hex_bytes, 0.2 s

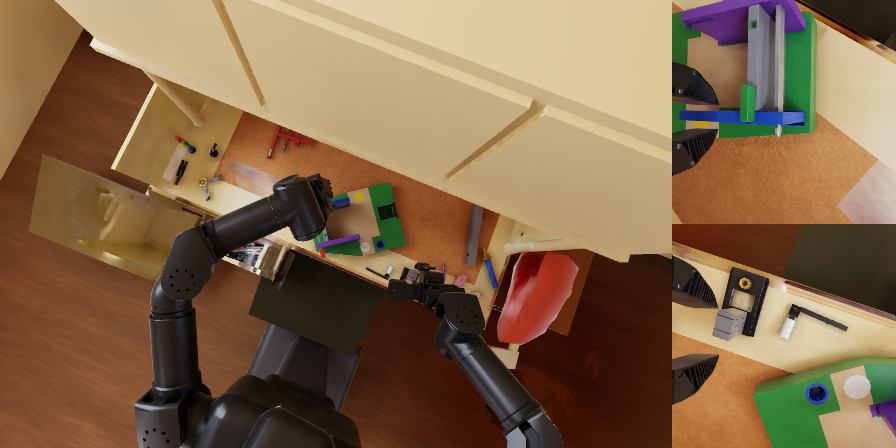R 259 1032 -41, -1 98 18, 6 -18 98, 43. L -15 992 184, 26 96 6, -24 1 97, 23. Camera 1126, 0 99 12, 100 0 0

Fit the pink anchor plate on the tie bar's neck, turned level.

7637E68058147D878487E800800800800800800C05
